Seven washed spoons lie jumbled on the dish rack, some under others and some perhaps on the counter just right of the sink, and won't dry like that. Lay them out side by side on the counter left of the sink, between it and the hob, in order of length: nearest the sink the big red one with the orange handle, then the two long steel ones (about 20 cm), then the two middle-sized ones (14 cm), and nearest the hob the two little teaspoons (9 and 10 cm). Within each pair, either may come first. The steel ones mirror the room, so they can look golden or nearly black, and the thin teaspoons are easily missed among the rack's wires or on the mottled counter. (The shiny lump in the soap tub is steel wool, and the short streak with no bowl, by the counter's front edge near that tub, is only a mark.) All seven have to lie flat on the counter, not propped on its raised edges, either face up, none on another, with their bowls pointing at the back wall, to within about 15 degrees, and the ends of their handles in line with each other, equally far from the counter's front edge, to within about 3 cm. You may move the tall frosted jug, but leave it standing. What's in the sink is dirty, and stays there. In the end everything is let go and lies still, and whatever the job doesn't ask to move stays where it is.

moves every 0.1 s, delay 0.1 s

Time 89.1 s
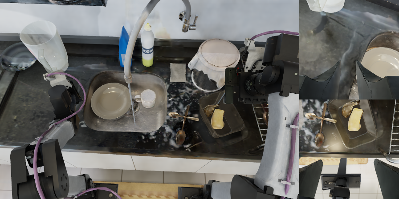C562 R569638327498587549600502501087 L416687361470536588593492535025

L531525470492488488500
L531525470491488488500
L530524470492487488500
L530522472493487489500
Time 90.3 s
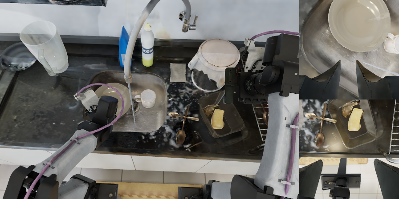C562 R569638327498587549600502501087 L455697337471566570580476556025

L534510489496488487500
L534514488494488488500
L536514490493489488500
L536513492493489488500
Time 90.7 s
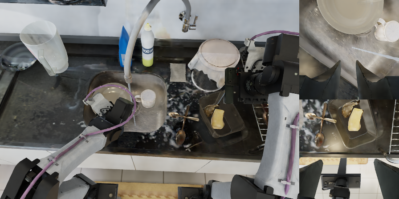C562 R569638327498587549600502501087 L468697333475573564573471562025

L537514494492489488500
L539515494490490487500
L541516495488491487500
L541516496487492487500
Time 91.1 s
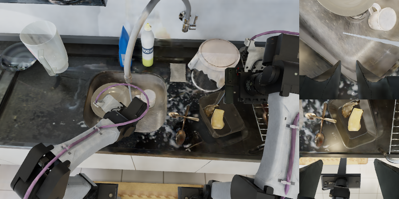C562 R569638327498587549600502501087 L480698332480580557565468569025

L542516498486493488500
L542517499485493489500
L542517500485493490500
L541517500484493490500
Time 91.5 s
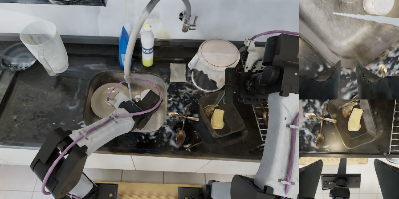C562 R569638327498587549600502501087 L495698334487587547558468575025

L540517501484493491500
L540518502484493491500
L540519503483493492500
L539519503483493493500
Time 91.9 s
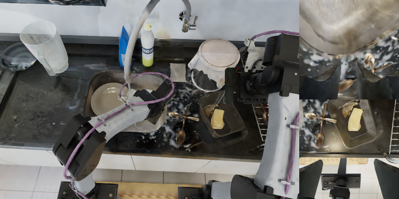C562 R569638327498587549600502501087 L509698337494593536551472582025

L539519504483493493500
L539520504483493493500
L526520499486494496500
L523521498486494496500
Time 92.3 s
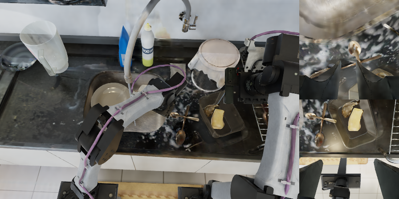C562 R569638327498587549600502501087 L522698342500597525545477587025

L521520498486495497500
L523521500487495497500
L514522496488496499500
L511522494489496500500
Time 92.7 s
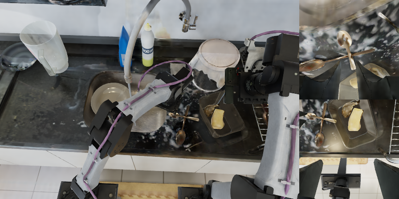C562 R569638327498587549600502501087 L529698344504598518541482589025

L510522495489496500500
L511522496490496500500
L509523494489496501500
L507523493489497501500
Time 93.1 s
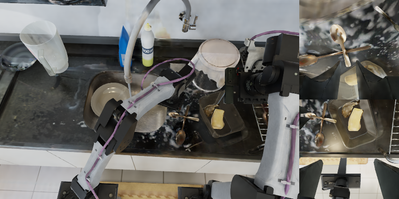C562 R569638327498587549600502501087 L532698346506599516539483591025

L507523494490497501500
L506523494490497501500
L506524494490497502500
L503524493491497502500
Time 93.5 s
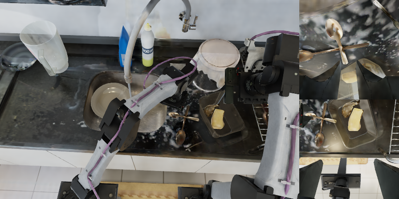C562 R569638327498587549600502501087 L535698347508599512537486592025

L500524492492498502500
L498523491492498503500
L497524490492498504500
L498524491493498503500
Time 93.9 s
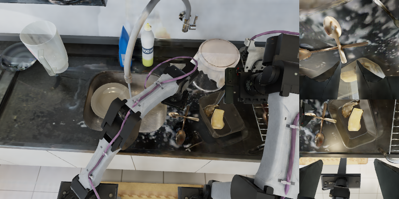C562 R569638327498587549600502501087 L536698347508599512537486592025

L498524491493498503500
L497521491493499503500
L497516492495499503500
L498509495497499502500
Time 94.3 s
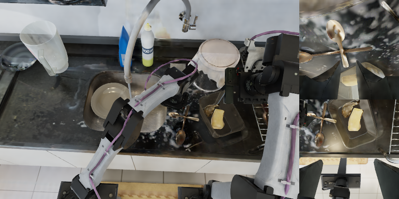C562 R569638327498587549600502501087 L536703345506600507536492593025

L498503497
L498502498
L498502498
L498502499
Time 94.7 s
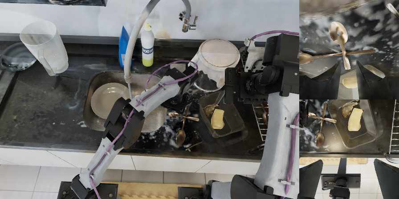C562 R569638327498587549600502501087 L536703345506600506535493593025

L498501499
hold
hold
hold
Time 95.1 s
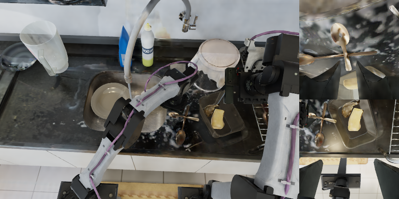C562 R569638327498587549600502501087 L535704344505600505535493593025

hold
L499506499498497501500
L499513497496493503500
L498520496495494504500
L499524498496496504500
L500521499497498503500
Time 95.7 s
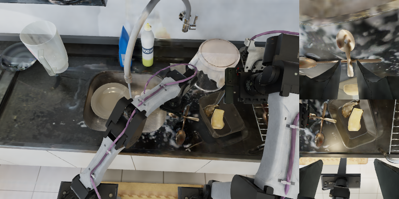C562 R569638327498587549600502501087 L534709343500600500531500595025

L500517499498499502500
L501513500498499501500
L501511500
L501512500499499502500
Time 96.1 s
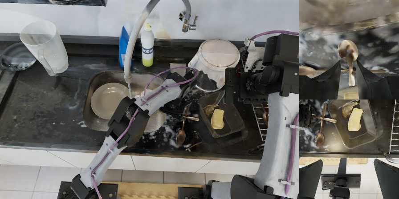C562 R569638327498587549600502501087 L533712343499600499530502595025

L500513499
L501512500
L501512499
L501512499498500501475
L501512499498500501475
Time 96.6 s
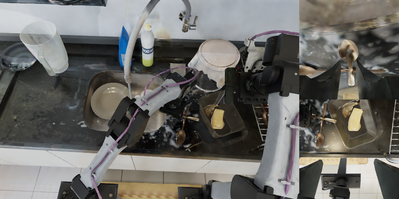C562 R569638327498587549600502501087 L534712343499600498529502596018

L500512499498501501490
L500512498498501502493
L499512498498501502493
L499512498498501502493
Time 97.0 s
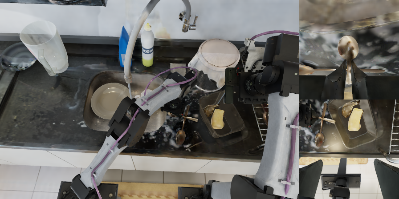C562 R569638327498587549600502501087 L534712343499600498529502596008

L500504499500501500493
L501497500501501499493
L500492500502501499493
L501487501503501498493
L502482501503501497493
L502477502504501497493
L502476502505501496493
L503474503505501496493
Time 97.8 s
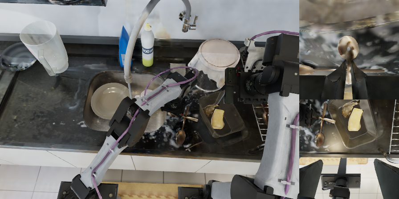C562 R569638327498587549600502501087 L534712343499600498529502596008

L503474502505501496493
L503474503505501496493
L503474503505501496493
L503474503505501496493
L503474503505501496493
L503474503505501496493
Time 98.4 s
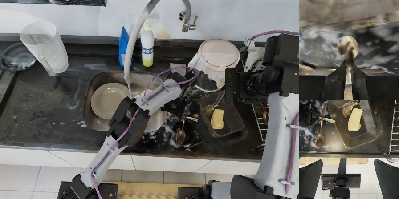C562 R569638327498587549600502501087 L534712343499600498529502596008

L503475503505501496493
L503476505505500496493
L502481505504500497493
L501490504
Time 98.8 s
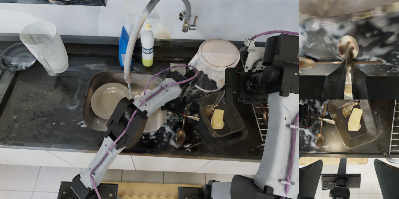C562 R569638327498587549600502501087 L535706343503600502529498596008

L500498503
L499501502
L500501502
L499501502
L499500502
L500501502
L500501502
L500500502
hold
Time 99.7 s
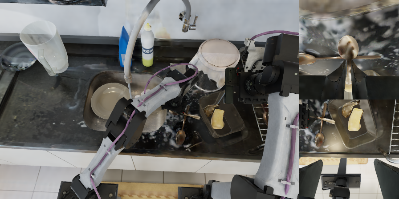C562 R569638327498587549600502501087 L535705343503600502529497596008

hold
L500503500
L499503500
L499503500
L489501493502502502493
L479500486505503502493
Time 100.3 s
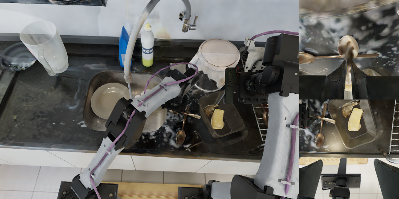C562 R569638327498587549600502501087 L535706344503600504530495595008

L467496477507505504493
L462486476510505503493
L461483477512506503493
L459487476511506504493
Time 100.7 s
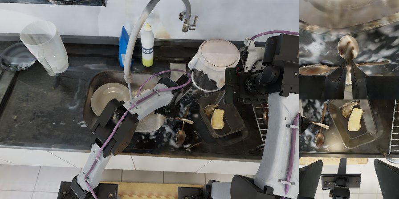C562 R569638327498587549600502501087 L525705337502599513534487593008

L458492475510506505493
L457495475510506505493
L456496477509506505493
L456496478509507504493
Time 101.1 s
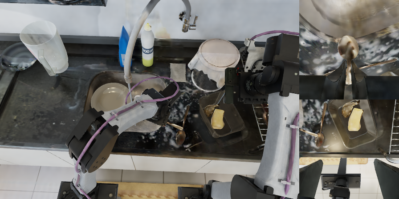C562 R569638327498587549600502501087 L514702331501597522539479590008

L456497479509507504493
L453498481508507504493
L452499483507507504493
L452501484506507504493
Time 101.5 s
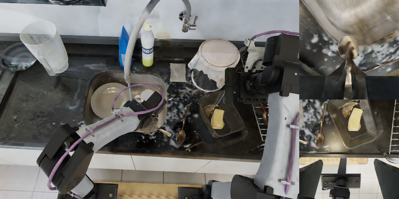C562 R569638327498587549600502501087 L499700324502594533546470584008

L452502484505508504493
L453503485504509504493
L454503486503511504493
L456504487502512503493
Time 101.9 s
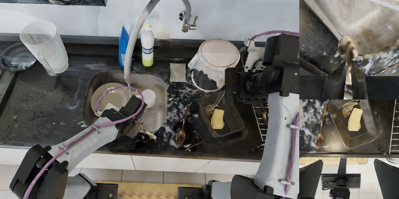C562 R569638327498587549600502501087 L486699322502592539550465579008

L458505487500513502493
L459506487498515502493
R498504501500500500460 L461506488497516501493
R496508501501501500460 L462507488497517501493
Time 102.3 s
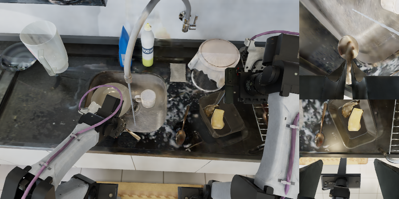C562 R569638327498587549600502501070 L468698323502591541557465575008

R493515501501502501460 L464507488496518501493
R489518499501503501478 L465507488495519501493
R487518498501503501486 L466507490495519501493
R487519498501504501500 L467505494496519500493
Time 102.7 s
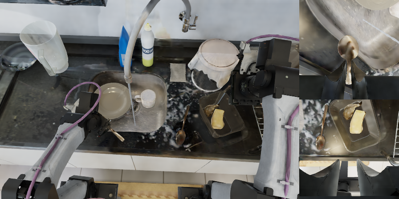C562 R566644328497587550600503500027 L452699322503593538565469570008

R488519498501505501500 L467503498496519500493
R489520499501505501500 L466500502498519500493
R489520499501505501500 L466499505498519500493
R489520499501505501500 L466499505498519500493
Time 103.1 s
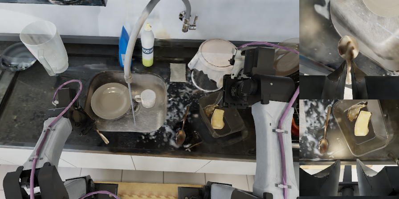C562 R563651329498586551600504497026 L438699323505595532573475563008

R489520498501505501500 L466499506498519501493
R489520498502505501500 L465500506499518501493
R489520498502505501500 L464500507499518501493
R489520499501505501500 L463500507498517501493
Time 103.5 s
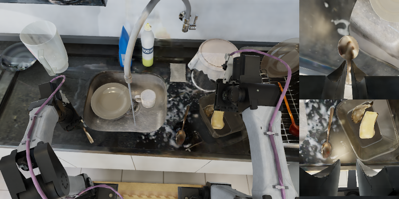C562 R559658330498585553600505494026 L424699325506596527582479553008

R490520499501506500500 L463501508498517501493
R490521499501506500500 L463501508498516502493
R490520499502506500500 L463502508498516502493
R491520499502505501500 L462502508498515502493
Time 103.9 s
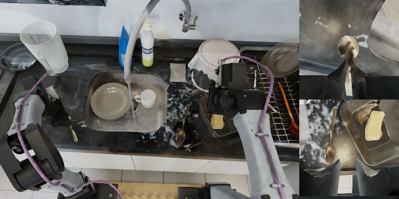C562 R555665331500584554599506491026 L411698328506597523589484543008

R491520499502505501500 L460502508497515502493
R490520499501505500500 L459503508497515503493
R490520499501505500500 L458503508497515504493
R490521499502506500500 L458504507496514505493
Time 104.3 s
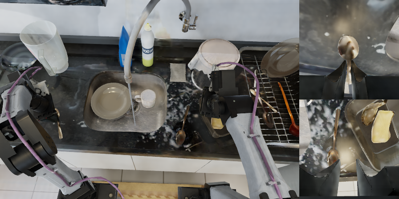C562 R552671332500584555599507489026 L399698332506598519594488532008

R491522499502506500500 L458504507495514505493
R491521499501506500500 L457505508495513505493
R492520499502506500500 L457505508495513505493
R492521500502506500500 L457505508496513505493
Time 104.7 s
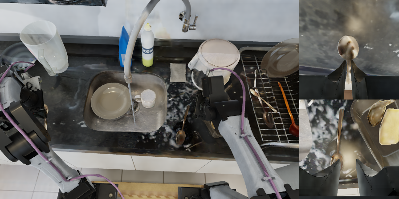C562 R547679333502582557599508485026 L383697337502599515598496519008

R492523499501505500500 L457506507495513505493
R491523500500505500500 L457507507495513505493
R491525499500505500500 L457510508495513505493
R491527499499506500500 L458512508495512504493
